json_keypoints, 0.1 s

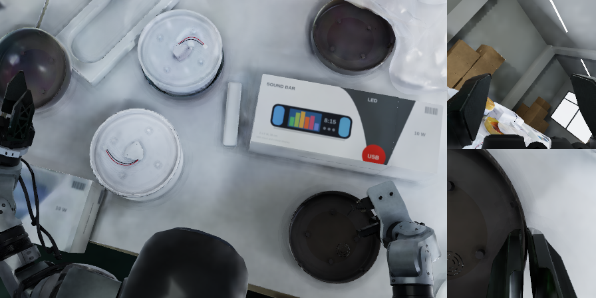R 250 -272 38, 25 18 -95, 58 -81 0, 4. L 251 351 281, 84 -15 53, -49 -62 61, 69. Camera 105 -11 978, 20 6 -98, 30 -96 0
{"right": {"points": [220.4, -293.0, 151.8, 243.6, -262.1, 37.6, 257.3, -281.3, 37.6]}, "left": {"points": [150.8, 369.5, 217.8, 229.2, 323.6, 308.0, 273.4, 379.2, 253.6]}}

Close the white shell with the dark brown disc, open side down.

{"right": {"points": [221.0, -292.4, 178.1, 247.6, -258.2, 65.7, 259.6, -274.2, 65.5]}, "left": {"points": [150.7, 369.8, 217.8, 228.6, 323.5, 308.4, 273.4, 379.6, 253.5]}}
